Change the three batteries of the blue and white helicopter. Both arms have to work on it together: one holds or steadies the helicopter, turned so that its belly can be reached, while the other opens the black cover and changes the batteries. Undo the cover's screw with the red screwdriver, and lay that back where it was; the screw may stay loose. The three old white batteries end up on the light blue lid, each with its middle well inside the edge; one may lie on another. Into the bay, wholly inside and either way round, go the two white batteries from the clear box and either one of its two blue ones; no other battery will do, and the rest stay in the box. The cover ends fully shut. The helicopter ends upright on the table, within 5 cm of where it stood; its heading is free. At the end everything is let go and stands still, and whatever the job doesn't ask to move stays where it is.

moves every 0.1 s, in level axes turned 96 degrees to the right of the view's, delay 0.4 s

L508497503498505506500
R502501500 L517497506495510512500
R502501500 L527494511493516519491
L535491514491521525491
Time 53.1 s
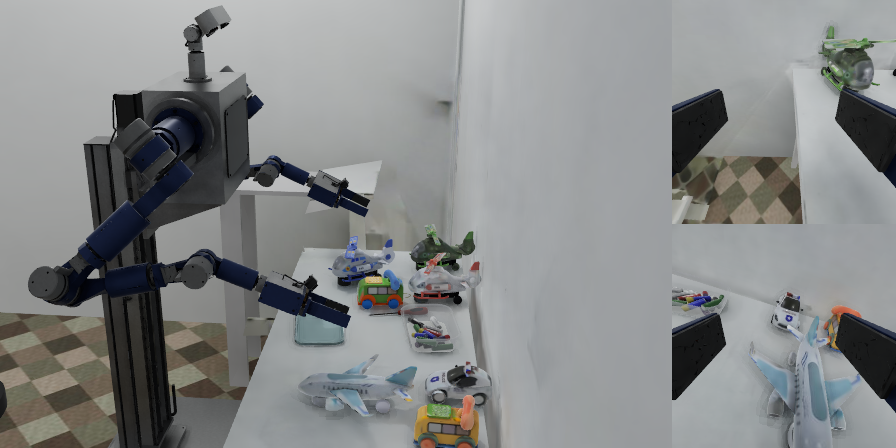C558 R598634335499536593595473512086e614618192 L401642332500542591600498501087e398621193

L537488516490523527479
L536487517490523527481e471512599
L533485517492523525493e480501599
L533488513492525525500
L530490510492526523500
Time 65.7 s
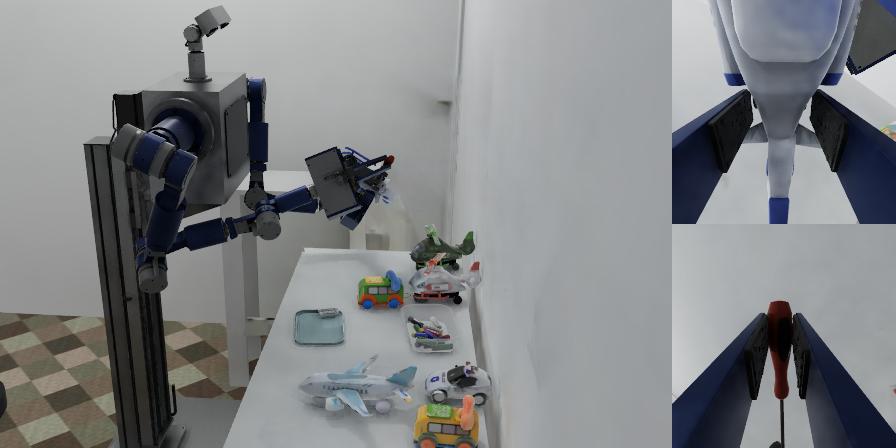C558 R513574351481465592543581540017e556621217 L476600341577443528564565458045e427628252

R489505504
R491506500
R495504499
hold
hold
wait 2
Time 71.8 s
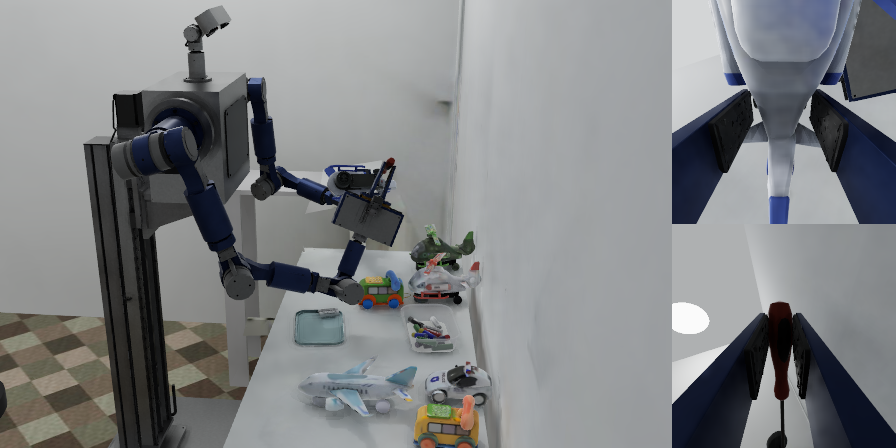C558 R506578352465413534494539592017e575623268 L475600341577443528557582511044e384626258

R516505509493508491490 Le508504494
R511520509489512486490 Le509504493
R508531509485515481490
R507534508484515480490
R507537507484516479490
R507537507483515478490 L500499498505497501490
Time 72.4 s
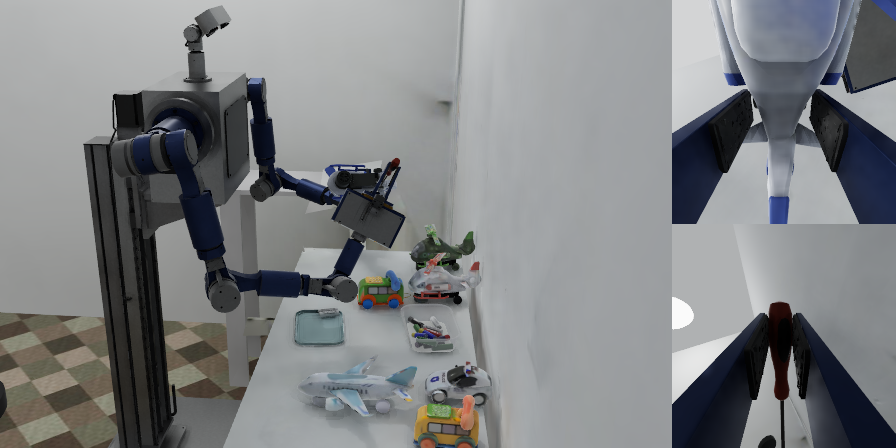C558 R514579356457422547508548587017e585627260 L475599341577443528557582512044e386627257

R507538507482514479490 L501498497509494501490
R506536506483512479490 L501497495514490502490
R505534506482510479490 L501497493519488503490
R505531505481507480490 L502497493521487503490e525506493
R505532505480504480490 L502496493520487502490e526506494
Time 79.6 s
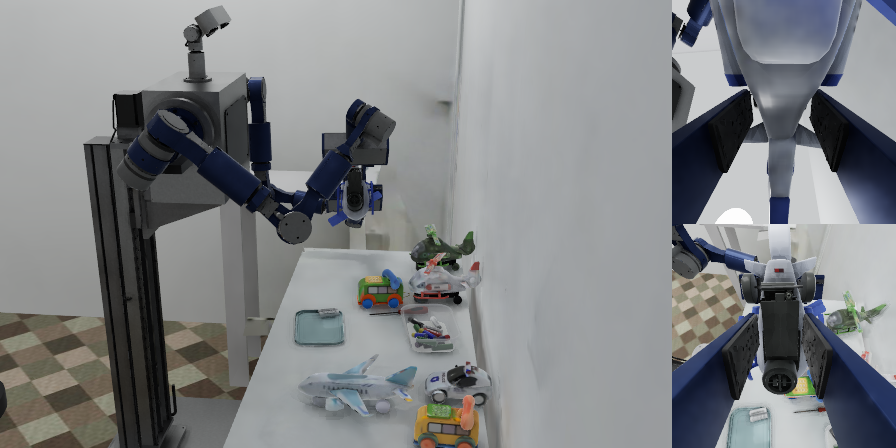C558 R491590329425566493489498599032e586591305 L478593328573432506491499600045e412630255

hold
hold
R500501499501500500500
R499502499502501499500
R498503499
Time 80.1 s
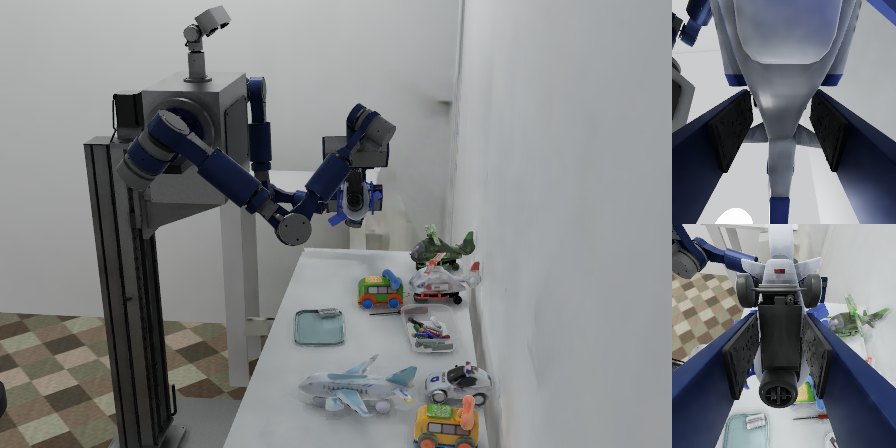C558 R489592329425566493489498599032e585592304 L478593328573432506491499600045e412630255

R497503499
R497504500
R496504500
R498502500500500500495
R499501499500500500495
R499500499500500500492
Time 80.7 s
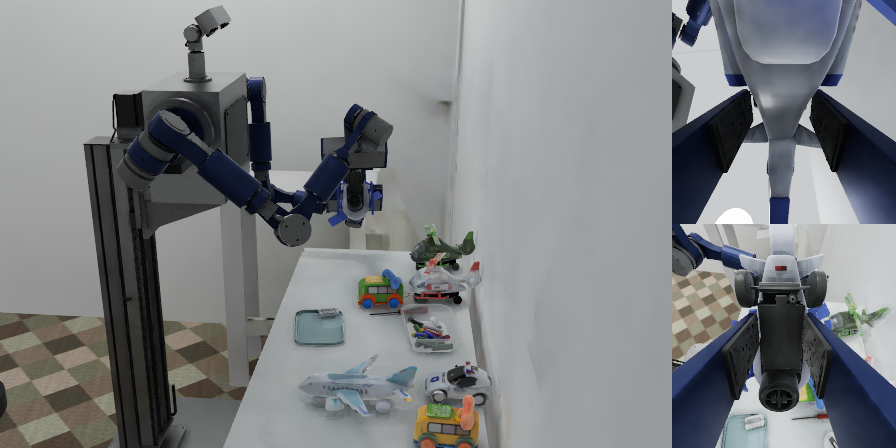C558 R488593329426567495490496599032e585592303 L478593328573432506491499600045e411630255

R500500500500500500495
R500500500501500500492
R500500499501500500495
R500501500500500500495
R500501500500500500495
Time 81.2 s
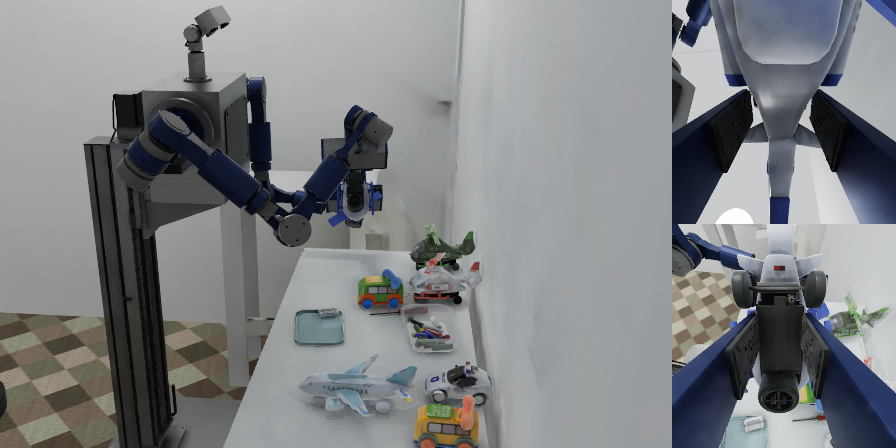C558 R488593329426567495490497599030e585593303 L478594328574433506490499600045e411630255

R500500499500500500506
hold
hold
R502499500500500502500
R504497500
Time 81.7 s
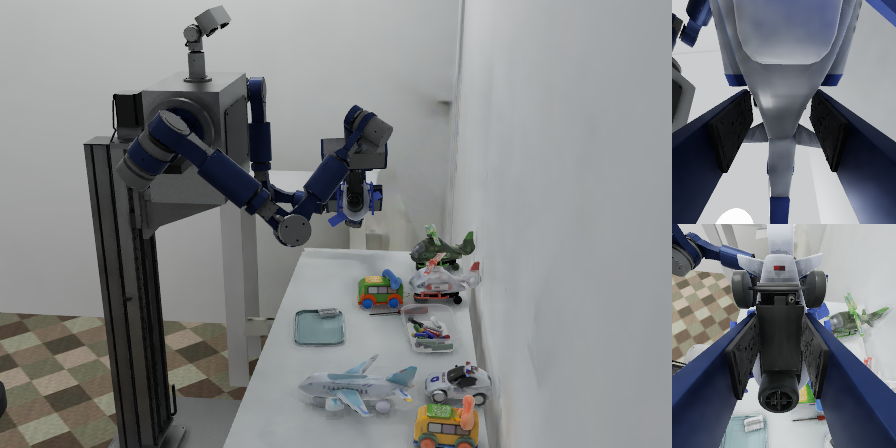C558 R488593329426567495490496599030e585593303 L478594328574433506491499600045e411630255

R506496500500499503500
R506495500500499504500
R509496501500500506500
R512496501500500508500
R513498501499499510500
R514499501499499511500
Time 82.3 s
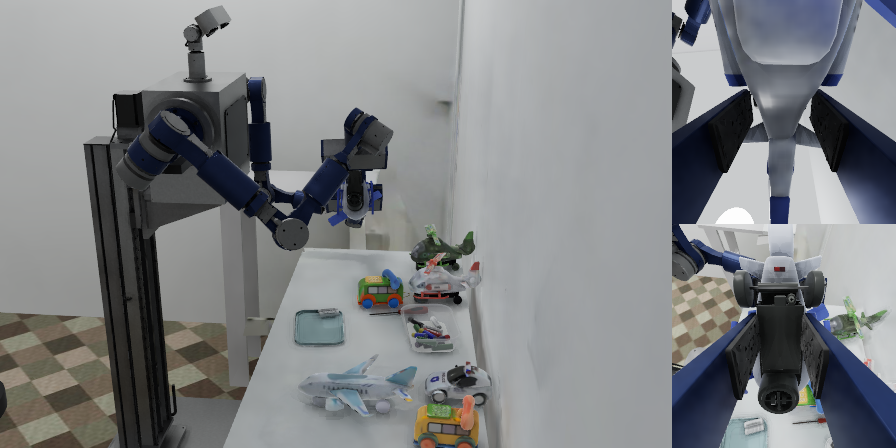C558 R489592329423563494490497599030e587596302 L479593328573432506491499600045e412630255

R514502501499500513500
R513504500499500514500
R512506500498499515500
R511506500499499515500
R510508500499499516500
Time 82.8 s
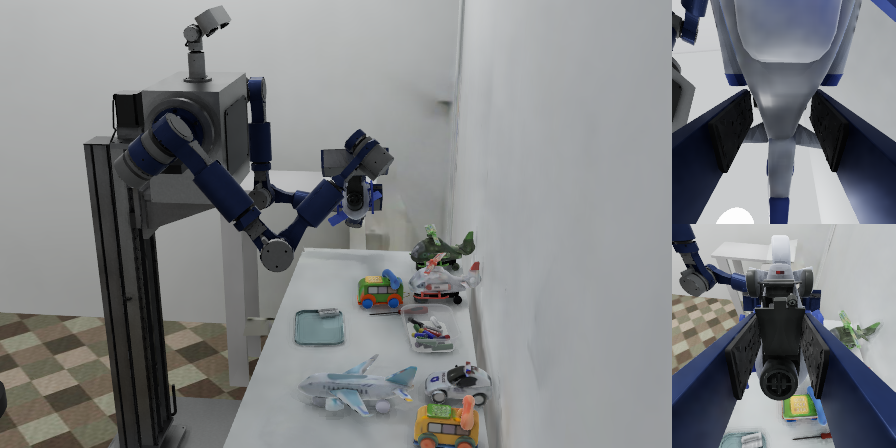C558 R496590330410543493490497599030e593606293 L479593328573432506491498600045e412630255

R510509500498499518500
R509510500498499519500
R507511500498499519500
R504508500499500516500
R503507500499500512500
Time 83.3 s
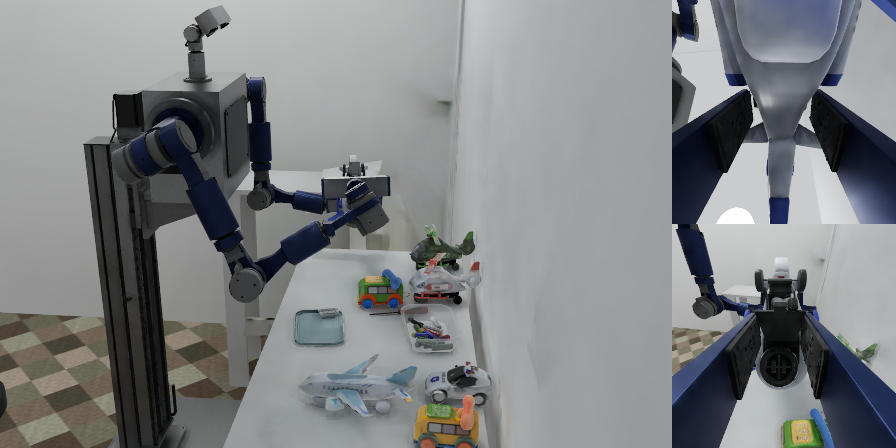C558 R502593330402516490490497599030e595617282 L479593328573432506491499600045e412630255

R501504499500500506500
hold
R500500500500500500514
R500500500500500500510
hold
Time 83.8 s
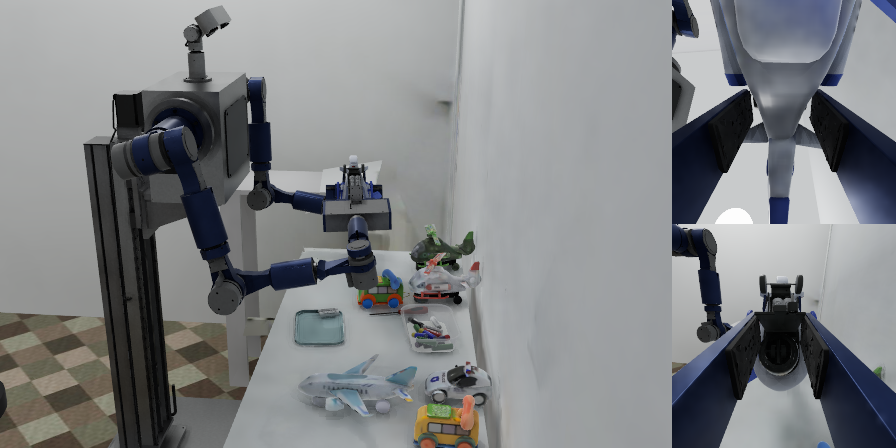C558 R504597331401491490490497599029e591624272 L478593328573432506491499600045e412630255

hold
hold
hold
hold
hold
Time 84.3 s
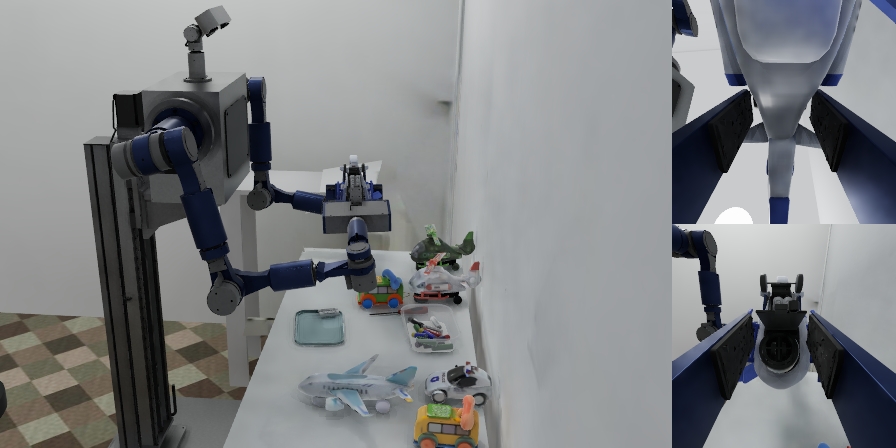C558 R505597331401493489490497599040e594622275 L478593328573432506491499600045e412630256

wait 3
R513501502501500493500
R526502504502501487500
R524505514504502480489 L503503499505497501490
R517507523505502474489 L507506498510495503490
R513505530506503472485 L512509498515492505490
R511505535506503471487 L515512498520488507490
R506501530505502472484 L516514497521487507490
R503496525505502472487 L517514497522487507490
R499493514506502472500 L516513497521488507490
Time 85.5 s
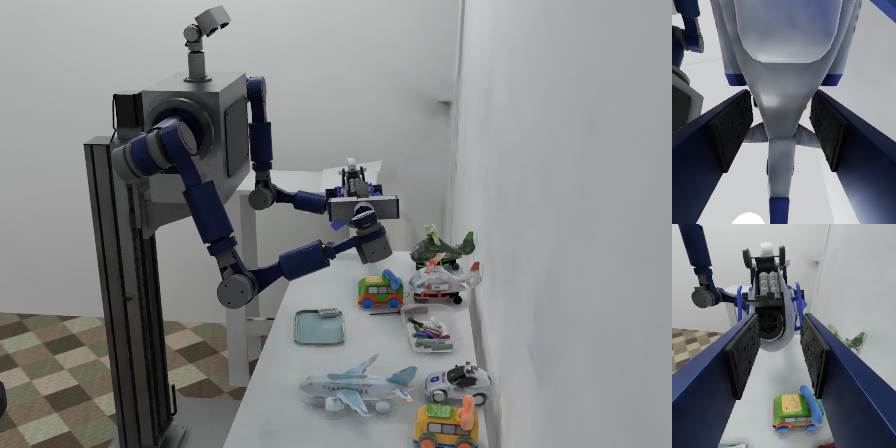C558 R514600340405531494492494599023e602612286 L481596327576435503483484597045e413630257

R495491506506502472500 L516513497521488507490
R494493497506502472500 L516514497521488507490
R493492489506502472500 L516514497521488507490
R493496481505502472500 L516514497521487507490
R494498476505502472500 L516514498521487507490
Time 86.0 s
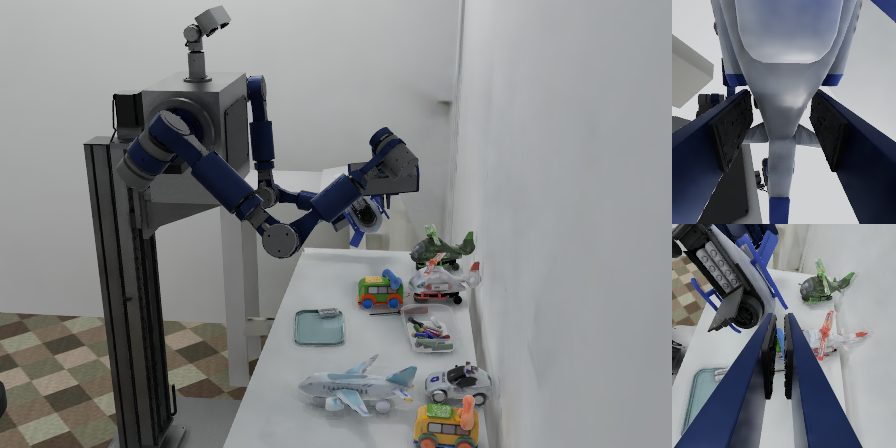C558 R515599350439579504492489599004e597585306 L491604325585448497466440572045e417629259

R499504476506502472500 L516515497521488507490
R503509475506501472500 L516515497521488507490
R507516479505501472500 L516514497521487507490
R510523484505502472500 L516514497521487507490
R509525490504502478500 L513512498516490505490
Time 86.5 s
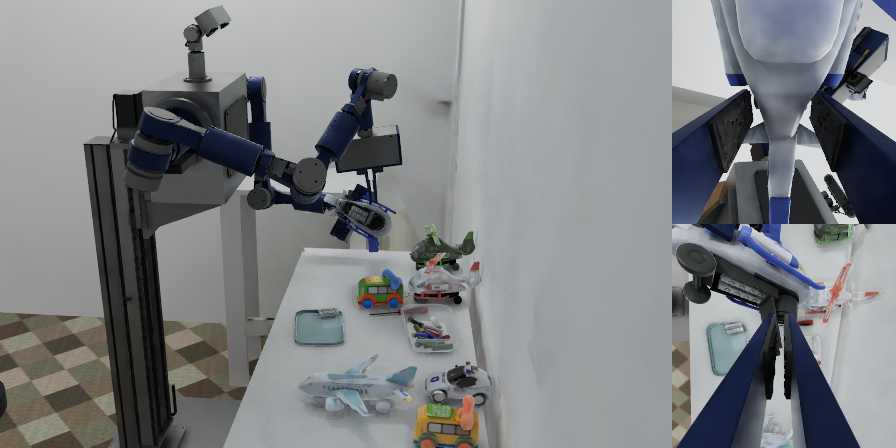C558 R513599340482598513490485598004e581567312 L498611325591459500462415536045e420629256

R508525496503501484500 L509508498511493504490
R505524500501501492500 L505504499506497502490
R502522501 L501501500e506499499
R501513501 L500500500e505499500
R500503500
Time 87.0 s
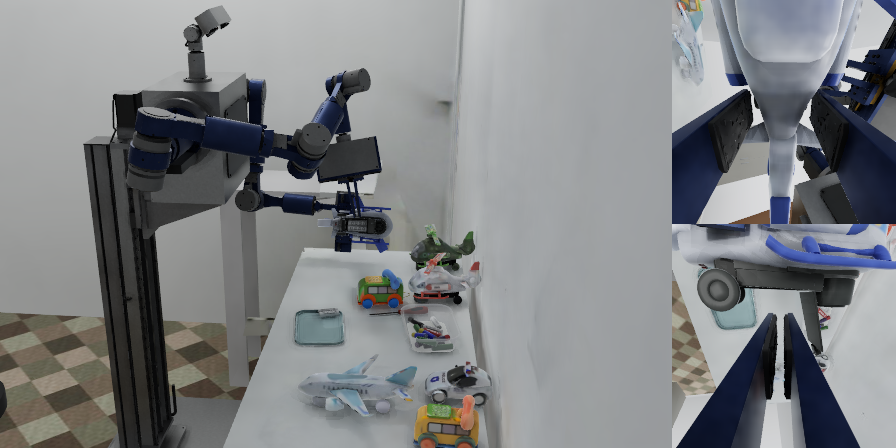C558 R518611333527594520486483598004e565561309 L506618323595469507469405499045e425630249

hold
hold
hold
R504509495501500505500 L506504496500500505490
R509518490502500510500 L512508493501500510490
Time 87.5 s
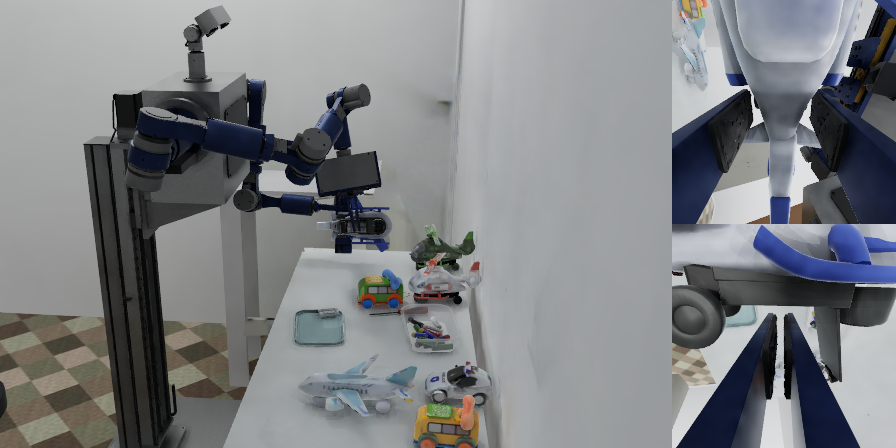C558 R519617333527594520487483598004e570568308 L507618323595471507471404498045e427630247

R518524486502500516500 L519514487502499516490
R524527484503500521500 L524518483503499520490
R527529483503500522500 L526519481503500521490
R525528483502500521500 L526520482503500522490
R524527483502500521500 L525520483503500523490
R524527483502500522500 L525519483503500522490
R523527482502500522500 L525519483503499522490
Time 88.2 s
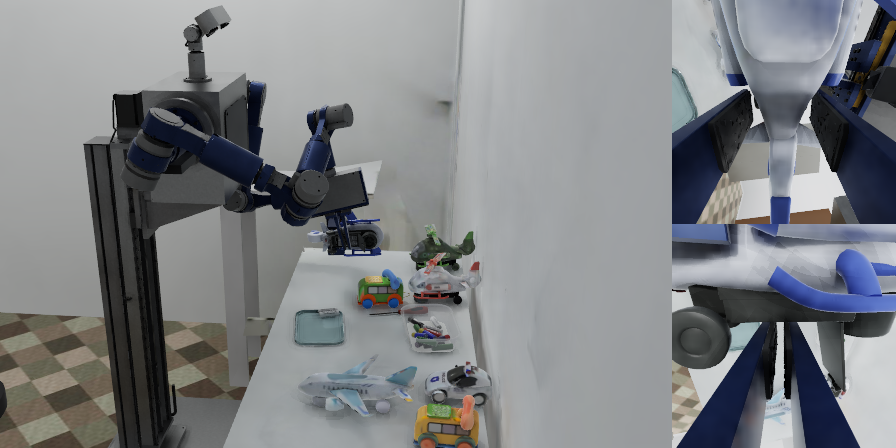C558 R529630325493596526494474596004e598585303 L518627315600504506504400494045e429630241

R525529482502500520500 L524519484503499521490
R521530484502500518500 L522521486503500519490
R519530486502501516500e555492432 L520522487503500517490
R513532489501501512500e534494448 L514527491502500513490
R509536491500500508500 L509531494501500508490
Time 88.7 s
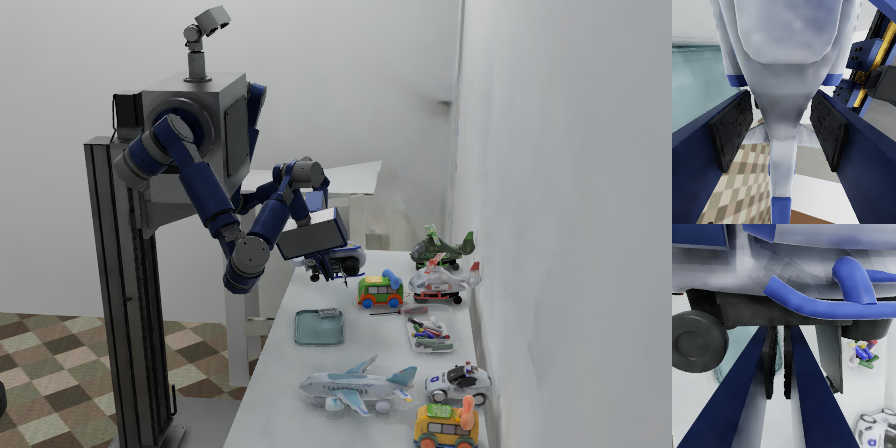C558 R540644316455584530505469595004e636598279 L532637306590543508544411489045e437629237

R505536495499500504500 L504533497500500504490
R503535499 L501534499
R500526499 L500525500
R499517499 L500517500
R499508499 L500508500
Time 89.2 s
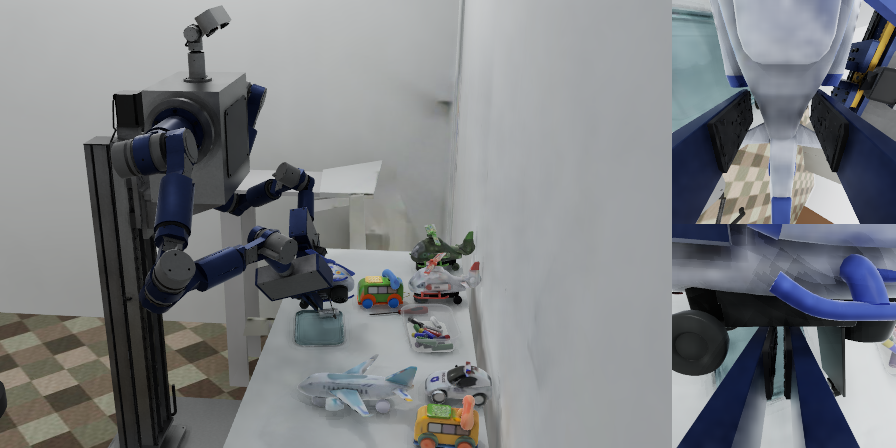C558 R545660312442575531510469594004e653597257 L538650302582557508558420486045e441627236

R500502500 L500502500
hold
hold
hold
hold
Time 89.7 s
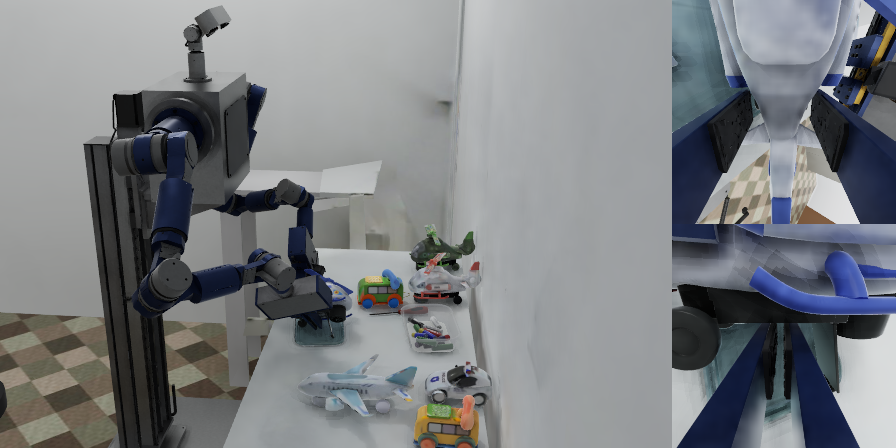C558 R544668312442575531511469595004e653600254 L537660301581558508559420487045e439628234

R502498499
R505495499
R507495499
R507495499
R506495499
R506494499
R506494499
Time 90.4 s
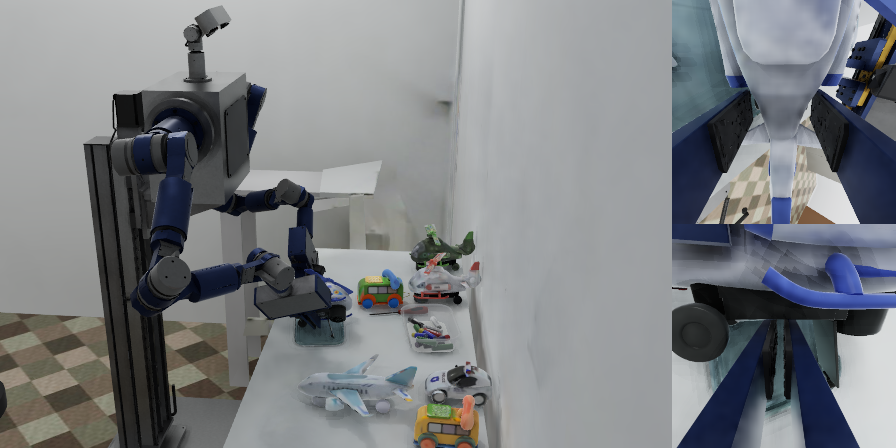C558 R546666311442575531510469595004e654598254 L537660302581558508559420487045e439628234

R507495500
R507495499500500500513
R507494499501500500513
R509493499
R510492499
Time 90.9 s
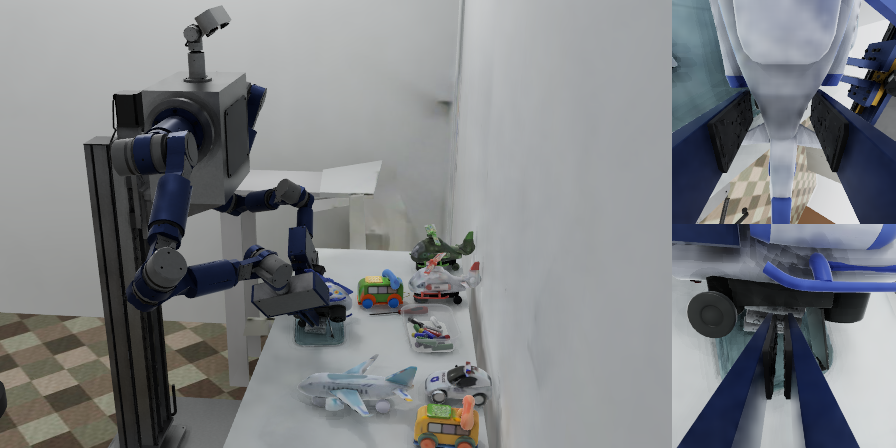C558 R549663311442575531510470595004e657593253 L537659302581558508559420487045e439628234

R506495499
R502499500
hold
hold
hold
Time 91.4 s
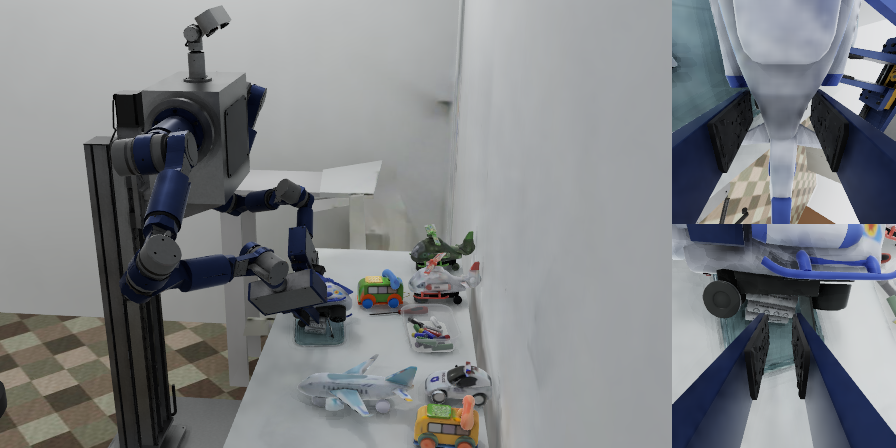C558 R553660310442575531511469594017e661587252 L537659302581558508559420487045e439628234

R502494500 L497497499
R505488500 L495494498
R508480501 L494490497
R511474501 L495485497
R511473503 L496469499
R510474504500500499500 L497455500500500498490
R506479508500499497500 L488453505499500490490
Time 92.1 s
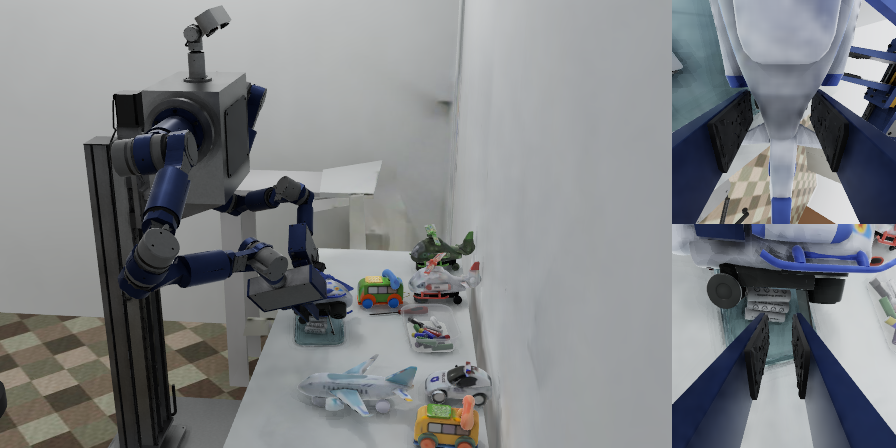C558 R555655310441575531510469594017e663583253 L536656302581558509559420487045e439628234

R503483513500499496500 L477456509497501484490
R498488519500499495500 L467461512496501479490
R495492522500498494500 L461463514496501474490
R490495527500497494500 L457466515496501471490
R488499531500497493500 L455467517497501471490
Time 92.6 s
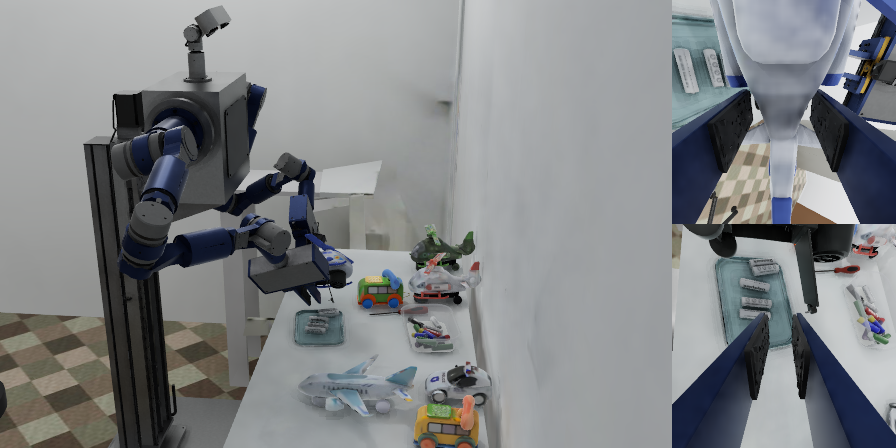C558 R559642315445578530508469595017e663578258 L528633303590542506543410489045e437628236

R484502535500496491500 L459469516501500473490
R482504536500496491500 L463474516505497476490
R483504537501496491500 L469477512509495479490
R482505537500496490500e453513537 L474479510513494482490
R481506538500496490500e451509536 L478482509516492484490
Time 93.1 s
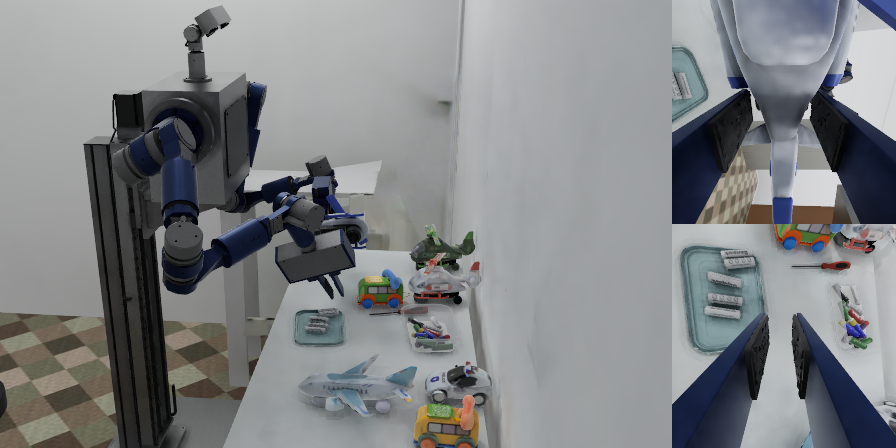C558 R555642329454585527499469595017e651587272 L508617311600497504497400491045e427631237

R481506537500496490500 L481484508518490485490
R482506538500496490500 L484485506521488486490
R482505538500496490500 L487487506523486488490
R483506536500496490500 L489488506524486490490
R483507536500496491500 L489489505524485490490
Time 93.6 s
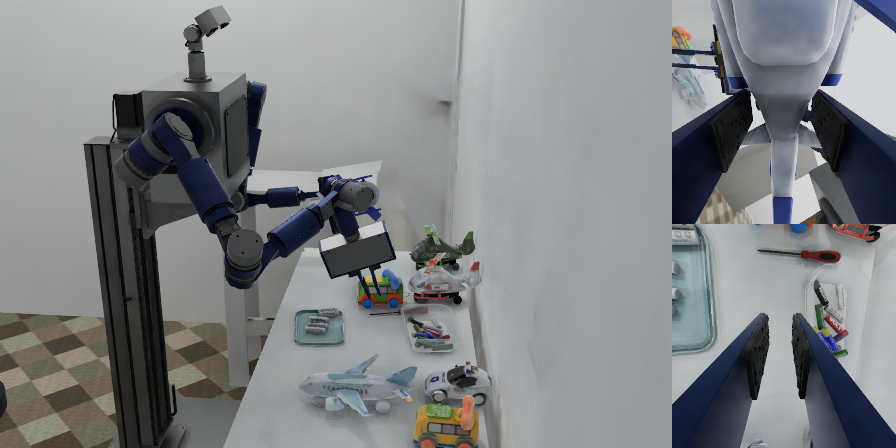C558 R546645350469592525486470594017e628592292 L494606316592461511468413462045e426631238

R483508534500497492500 L489489505525485489490
R483509530500497492500 L489489505524485490490
R486513525500497493500 L489489505524485490490
R487516522500498495500 L489489504525485490490
R489520514 L489488505525486490490
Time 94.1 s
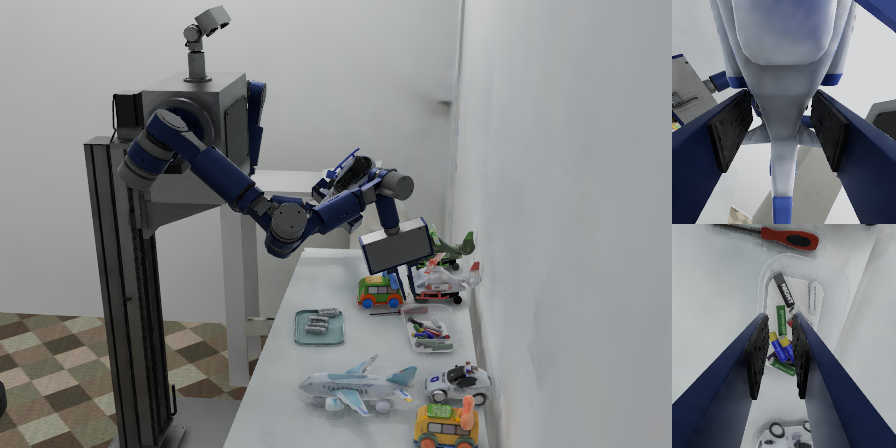C558 R537650371486596523473474593017e602586305 L487599320576436510473454416045e431628245

R490523509 L488488505525486490490
R493524506 L491492504519489492490
R494524504 L494494503514492494490
R496520504 L497497501507496497490
R497516503 L499498501
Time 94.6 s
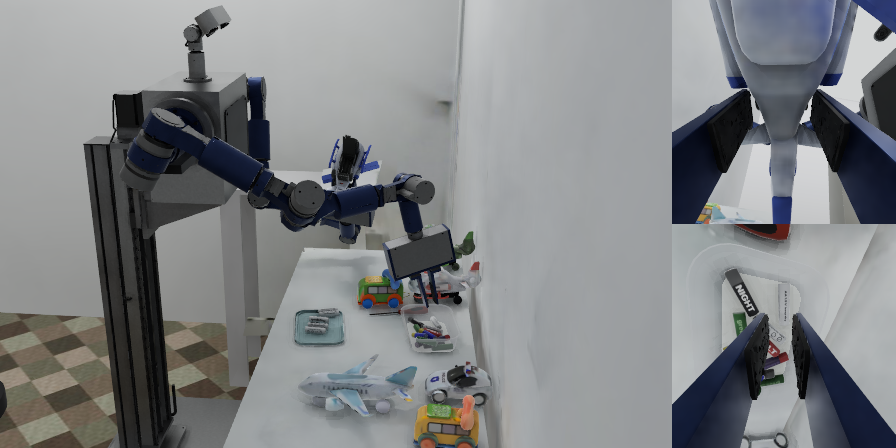C558 R532659380491597523469475592017e586581308 L482594322563422498494498400045e432625258

R498508501
hold
hold
hold
R499503502
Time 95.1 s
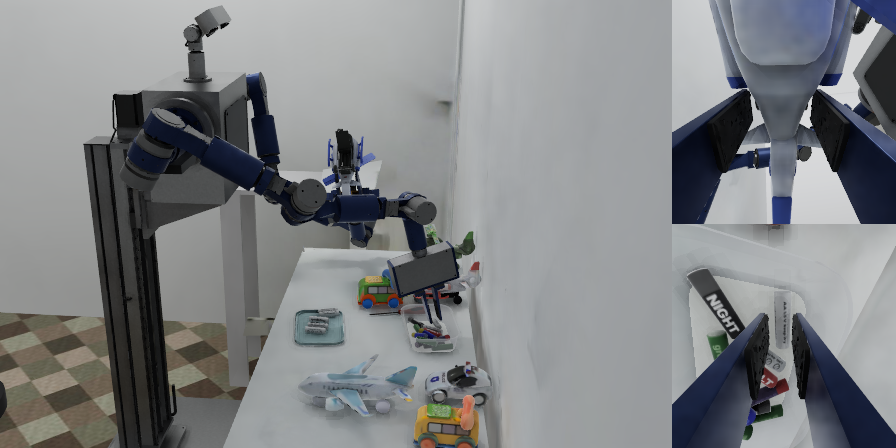C558 R530669382491597523469476592017e579581308 L480592323559420493502510401045e431622267

R497507503
R497508503
R498507502
R499505501
R500503501
R500502501500500499483
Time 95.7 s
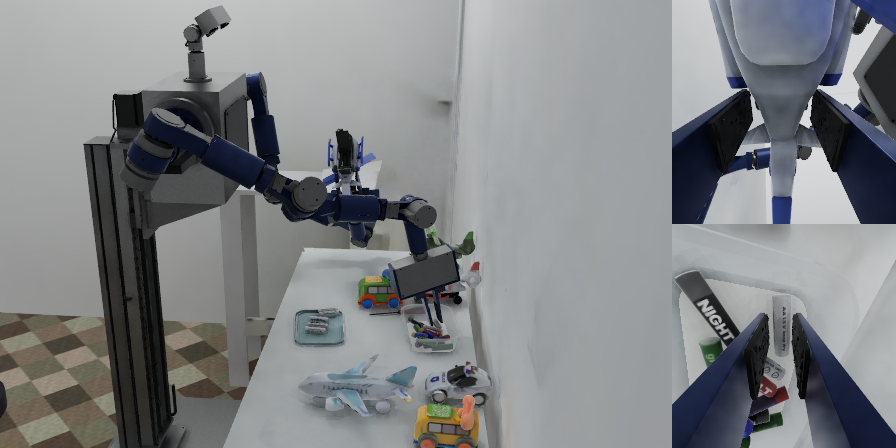C558 R529671383491597523469476592017e576580308 L480592323559420493502510401045e431622267

R500501500500500499483
R500500500500500500489e503503499
R501500500500500500489
R501500500500500500489
hold
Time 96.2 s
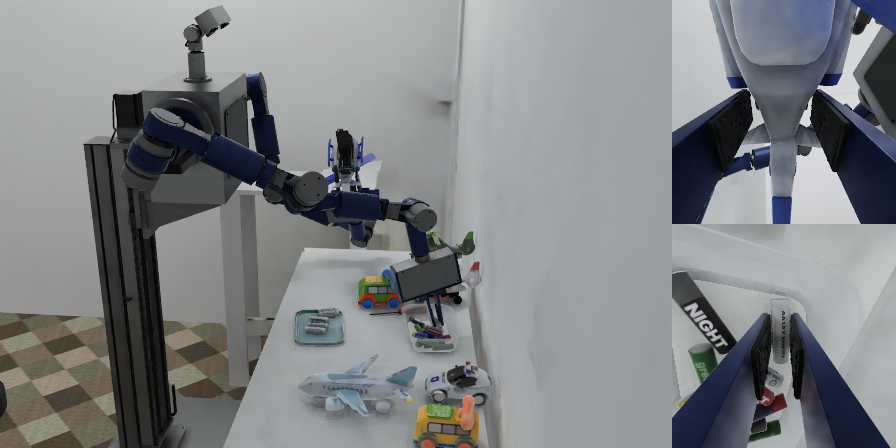C558 R529672384492597523469475592012e573578308 L480592323559420493502510401045e431622267

hold
hold
hold
R501493498
R501486496
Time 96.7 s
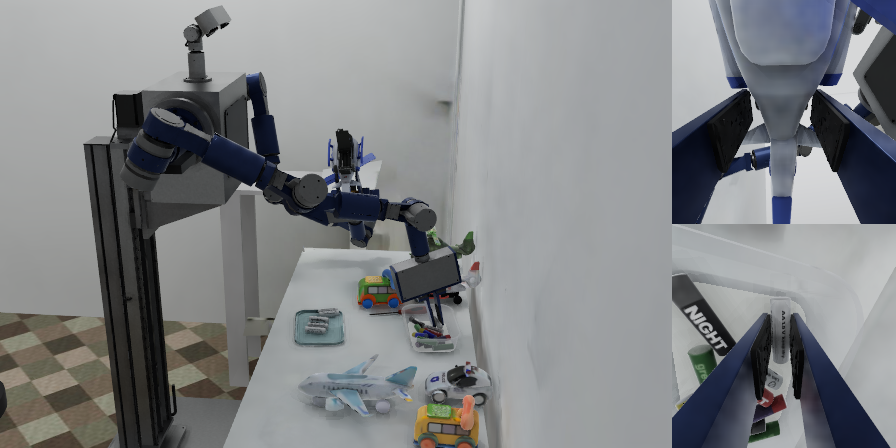C558 R528672384491597523469475592012e574579307 L480592323559420493502510401045e431622267

R501470496
R502454496
R497448490500500503490
R492449482498502506490
R486450475497502509490
R485452470497502510490
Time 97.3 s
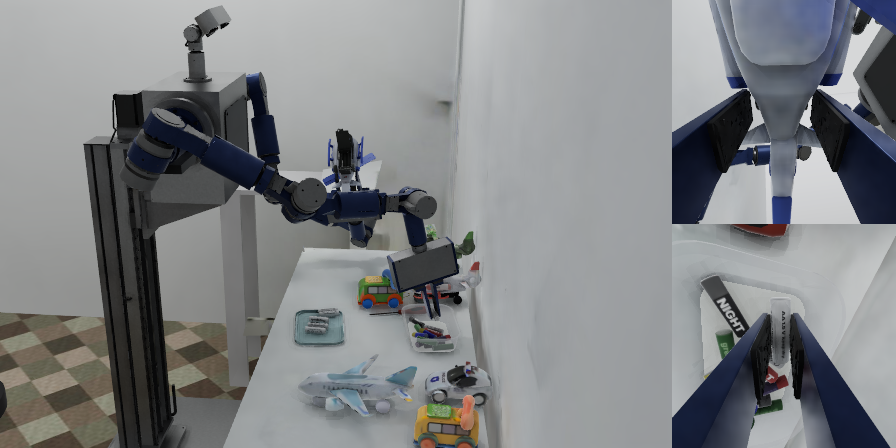C558 R529657381491597523469475592012e582581308 L480592323559420493502510401045e431622267

R485453468496503511490e512508498
R484454468496503511490e507508497
R483455468496502511490
R482453467496502511490
R483453467496503511490
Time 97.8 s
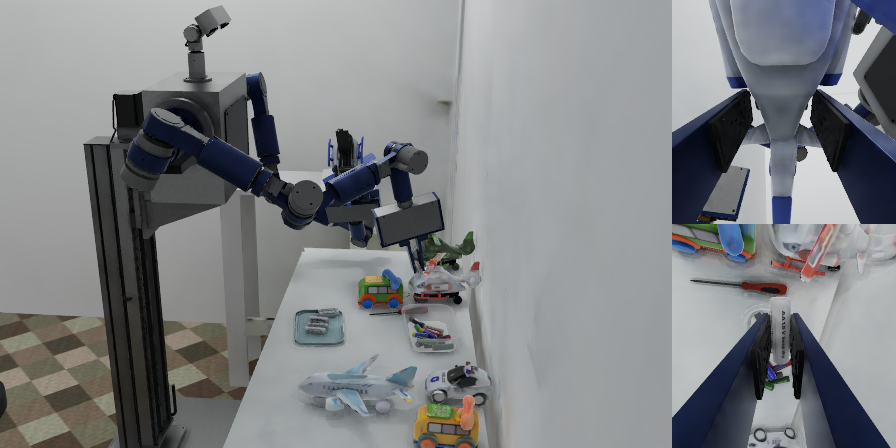C558 R522633367477596518477477595012e591580309 L480592323559420493502510401045e431622267

R483453467496503511490
R483453467497502511490
R483453467497502512490
R483453467496503512490
R483452467496503511490
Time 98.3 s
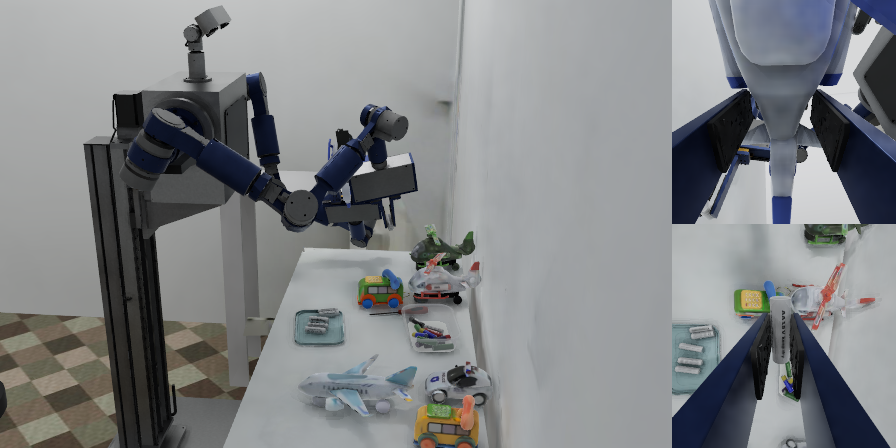C558 R512605347456589512488481598012e591581309 L480592323559420493502510401045e431622267

R482455468496502511490
R481457469497502511490e477496500
R480466474497502509490e476497499
R478473477497502508490
R474491486499501505490
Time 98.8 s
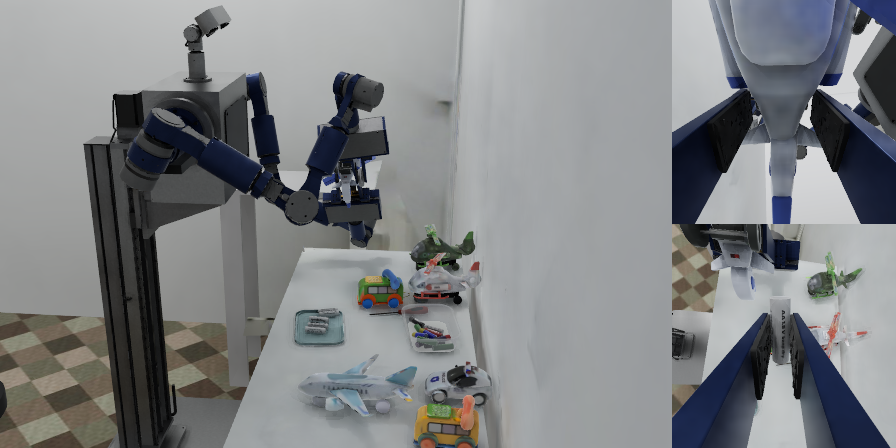C558 R502580330439579508497487599012e585580309 L480592323559420493502510401045e431622267

R470507494500500503490
R475513498
R481512500
R490507500
R498501500
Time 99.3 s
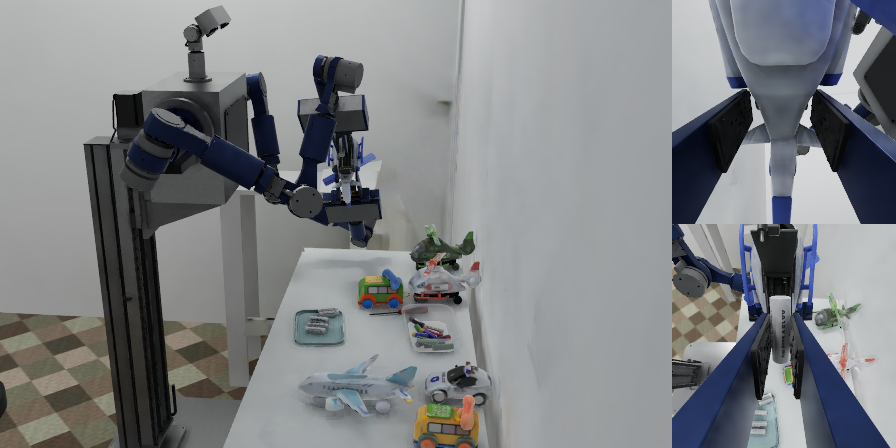C558 R489574321431572507501491600012e576580308 L480592323559420493502510401045e431622267

hold
hold
R494503501
R489506502
R488507501501499500490
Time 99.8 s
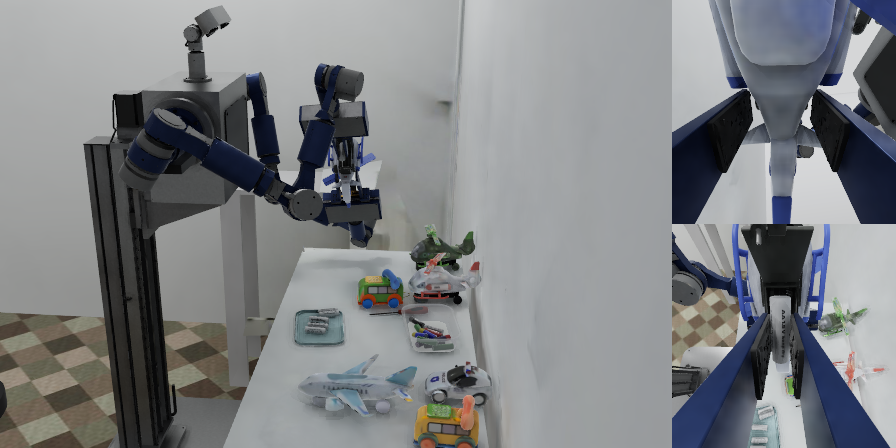C558 R485577321431572507501491600012e573582306 L480592323559420493502510401045e431622267

R489506501
R491506501
R492505501
R496503500
hold
R500500500500500500514
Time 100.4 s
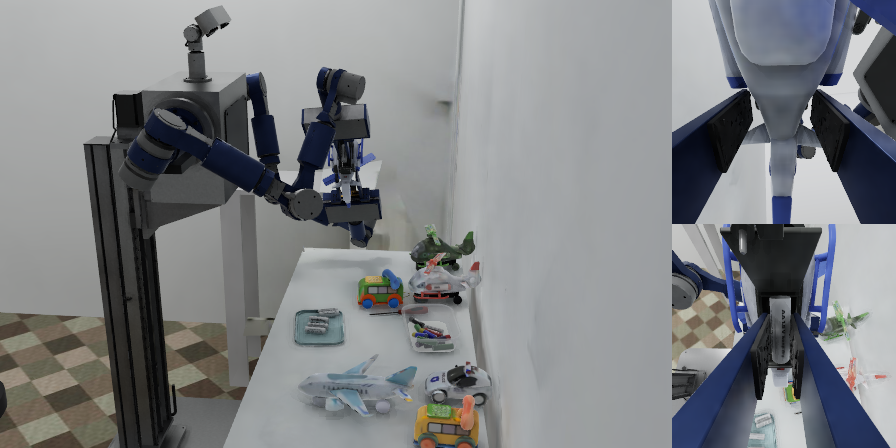C558 R480580322431572507500490599012e571583306 L480592323559420493502510401045e431622267

R500500500500500500506
hold
hold
hold
hold
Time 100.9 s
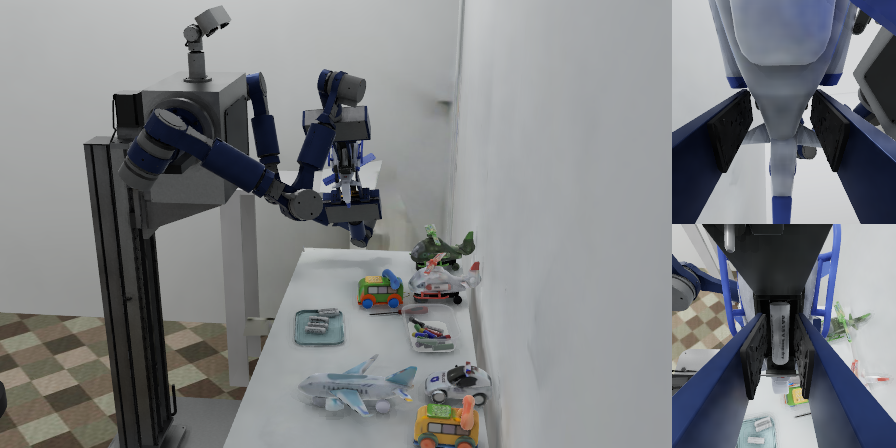C558 R479581322431572507500490599020e571583305 L480592323559420493502510401045e431622267

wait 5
R513491500
R526481499
R537476499
R544475498500499499500
R543495508501496494500
R539515517503494490500
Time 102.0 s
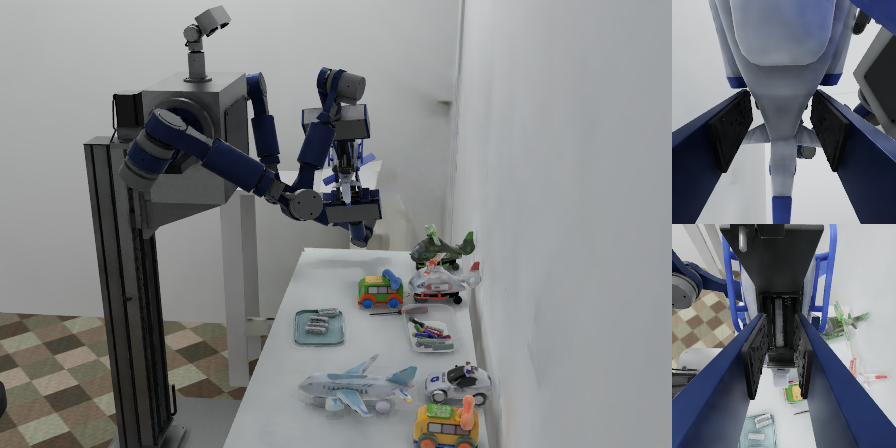C558 R486575322431572507500490599018e575581307 L480592323559420493502510401045e431622267

R535533524503492486500
R530543528504490484500
R530549530504490483500
R530549531504490483500
R529548530504490483500
